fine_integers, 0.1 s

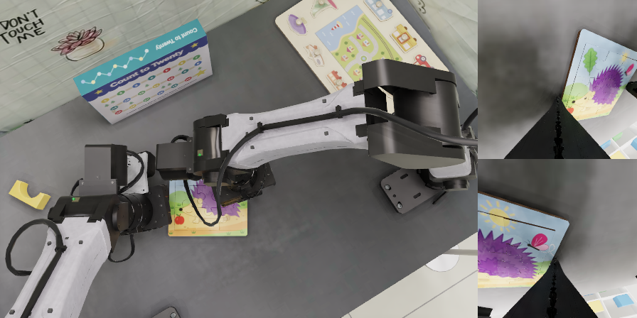R 139 -5 14, -23 -11 -97, -19 -97 15, 0. L 189 148 14, -5 -33 -94, -31 -89 32, 0. Camera 66 62 801, 17 -10 -98, -50 -86 0
13898,-477,1436,29743,-3135,-3358,0,18902,14815,1363,27693,-4561,102,0

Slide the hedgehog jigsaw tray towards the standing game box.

17348,1924,1223,29568,-2972,-2346,0,17583,18308,896,28032,-4282,466,25
